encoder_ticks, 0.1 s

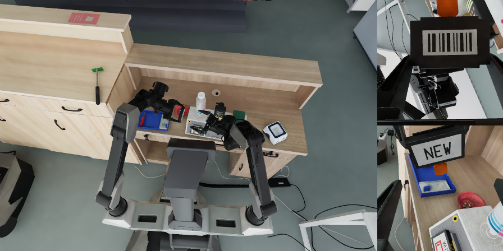R joints 25 133 -52 -82 42 -19, 416 -29 221, 40 91 -3, 90 -39 20, 96. L joints -22 133 -120 46 -36 -96, 430 54 244, 9 -71 -70, 90 -24 36, 76. Camera -152 -27 1104, 51 3 -86, 6 -100 -1
2329,3566,1455,1114,2531,1837,96,1799,3558,685,2567,1642,954,76

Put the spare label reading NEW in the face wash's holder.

2296,3573,1396,1134,2656,1809,96,1792,3563,658,2583,1616,909,35
